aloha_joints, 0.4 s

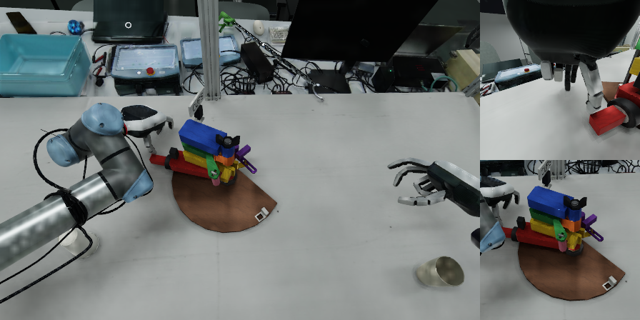R joints 40 -116 127 -192 -67 -37, 459 -506 226, 16 97 -19, 95 -20 -24, 99, tips -27 82 201, -24 195 199, -52 159 185, -19 106 114, -62 116 85. L joints -46 -139 -68 29 86 103, 745 186 51, -19 -52 -83, -93 36 -1, 105, tips -64 -76 185, -59 -196 189, -84 -159 173, -37 -102 119, -80 -117 77. Camera 186 -29 844, 50 -7 -86, -6 -100 5
[-0.794, -2.427, -1.180, 0.505, 1.506, 1.790, 1.00, -0.064, -0.076, 0.185, -0.059, -0.196, 0.189, -0.084, -0.159, 0.173, -0.037, -0.102, 0.119, -0.080, -0.117, 0.077, 0.704, -2.027, 2.211, -3.357, -1.164, -0.650, 0.95, -0.027, 0.082, 0.201, -0.024, 0.195, 0.199, -0.052, 0.159, 0.185, -0.019, 0.106, 0.114, -0.062, 0.116, 0.085]

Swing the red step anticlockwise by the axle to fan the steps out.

[-0.772, -2.363, -1.282, 0.546, 1.484, 1.788, 1.00, -0.065, -0.077, 0.185, -0.059, -0.197, 0.189, -0.084, -0.159, 0.173, -0.037, -0.102, 0.119, -0.079, -0.117, 0.077, 0.704, -2.027, 2.211, -3.357, -1.164, -0.650, 1.00, -0.027, 0.083, 0.201, -0.024, 0.194, 0.199, -0.052, 0.159, 0.185, -0.018, 0.106, 0.114, -0.062, 0.116, 0.085]
